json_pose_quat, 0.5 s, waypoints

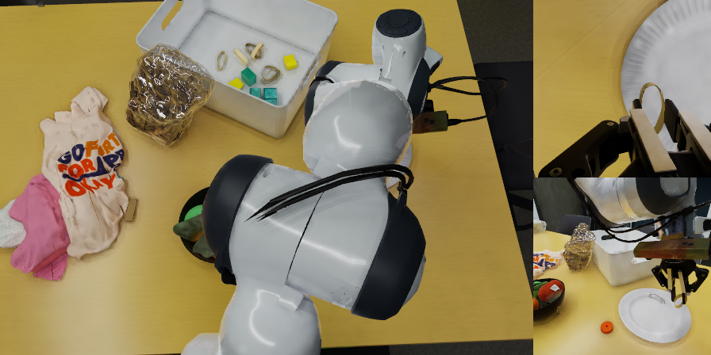R 468 -357 97, -4 -24 -97, 17 96 -24, 26. Camera -2 -5 1014, 40 -5 -92, -14 -99 0
{"arm": {"position": [0.468, -0.357, 0.097], "rotation": [0.010, -0.087, -0.989, 0.122], "gripper": 0.026}}

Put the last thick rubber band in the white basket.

{"arm": {"position": [0.482, -0.347, 0.200], "rotation": [0.003, -0.078, -0.990, 0.121], "gripper": 0.000}}
